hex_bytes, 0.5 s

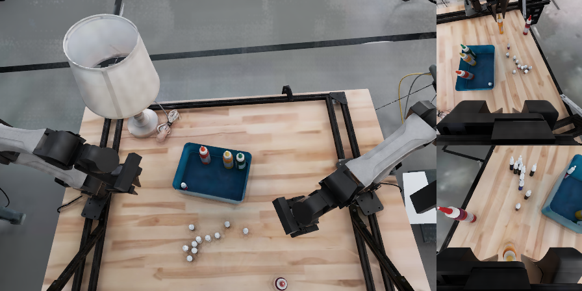R 159 904 185, -49 86 -15, -32 -1 95, 53. L -312 779 259, 55 82 -16, -27 -1 -96, 22. Camera 1001, -8 89 45, 100 9 0

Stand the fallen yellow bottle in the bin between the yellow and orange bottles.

7FF7F68018097FE800FFF800800800800800800B32
